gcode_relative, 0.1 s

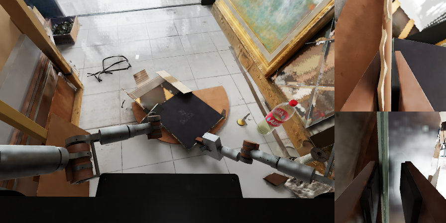R 509 -177 57, 55 64 -55, 46 32 83, 16. L 652 112 117, 54 16 -83, 67 -67 31, 2. Base. Camera 154 -2 961, 53 1 -85, 1 -100 -1

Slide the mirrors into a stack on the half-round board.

T1 G91 G1 X5.3 Y6.1 Z-0.1 A0.0 B0.0 C0.0 S0.0
T2 G91 G1 X0.0 Y0.0 Z0.0 A0.0 B0.0 C0.0 S0.0
